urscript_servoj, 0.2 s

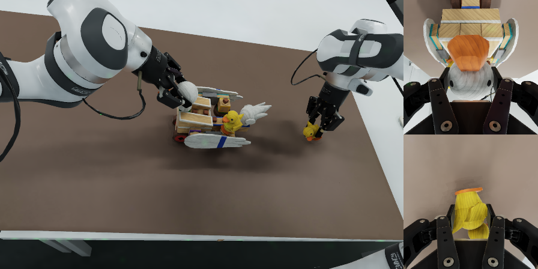R joints -1 14 -10 -116 3 107 67, 472 -485 50, -39 6 -92, -90 -20 38, 47. L joints -14 2 -28 -124 -59 142 -87, 456 -46 187, 3 -71 -70, 100 4 0, 63. Camera 8 11 714, 52 -15 -84, -2 -99 16
servoj([-0.0160, 0.2514, -0.1701, -2.0215, 0.0475, 1.8666, 1.1780]) # right
rq_move(117) # right
servoj([-0.2482, 0.0322, -0.4848, -2.1724, -1.0332, 2.4866, -1.5117]) # left
rq_move(73) # left

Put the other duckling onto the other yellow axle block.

servoj([-0.1391, 0.2324, -0.1775, -2.0343, 0.3893, 1.8331, 0.9567]) # right
rq_move(233) # right
servoj([-0.2475, 0.0558, -0.4832, -2.1693, -1.0243, 2.4956, -1.5063]) # left
rq_move(190) # left
